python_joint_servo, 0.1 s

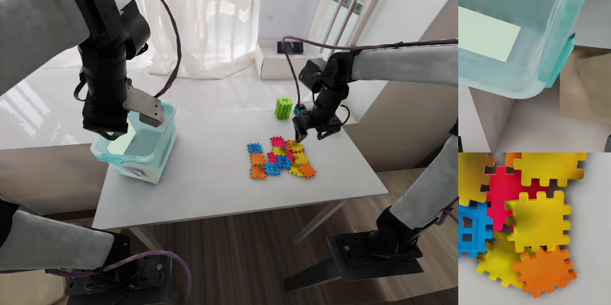R joints 19 102 76 -63 2 14, 310 -213 115, 3 -3 -100, 8 -100 3, 68. L joints -16 80 84 -88 -22 71, 246 304 258, 19 33 -92, -98 -3 -21, 61. Camera -92 103 560, 62 -10 -78, -10 -99 5
right.servo_j([0.326, 1.773, 1.327, -1.107, 0.042, 0.248])
right.gripper.move(0.068)
left.servo_j([-0.277, 1.399, 1.466, -1.541, -0.376, 1.243])
left.gripper.move(0.061)

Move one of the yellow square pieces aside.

right.servo_j([0.302, 1.846, 1.219, -0.956, 0.002, 0.197])
left.gripper.move(0.062)
